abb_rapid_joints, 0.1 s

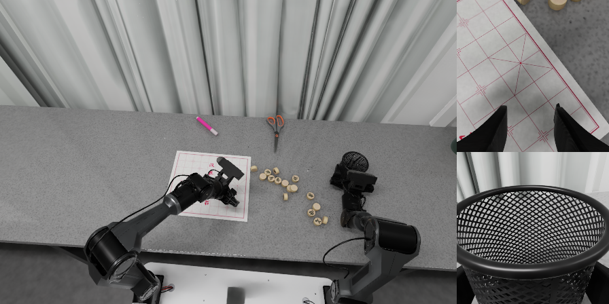R joints -9 100 -29 2 -54 -2, 417 -382 48, 96 -17 -20, -17 -98 0, 84. L joints -40 84 -63 -1 41 -1, 289 66 78, 39 -32 -86, -64 -77 0, 37. Camera -116 43 905, 56 3 -82, 6 -100 0
T_ROB_R: MoveAbsJ [-9.0,100.2,-29.3,1.9,-54.3,-2.3], vmax, fine, tool0;
T_ROB_R: g_MoveTo 84.0;
T_ROB_L: MoveAbsJ [-39.6,84.0,-62.6,-0.9,41.0,-0.6], vmax, fine, tool0;
T_ROB_L: g_MoveTo 36.7;

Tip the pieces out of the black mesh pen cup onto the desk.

T_ROB_R: MoveAbsJ [-9.2,100.2,-29.4,1.4,-53.6,-2.0], vmax, fine, tool0;
T_ROB_R: g_MoveTo 59.6;
T_ROB_L: g_MoveTo 35.7;
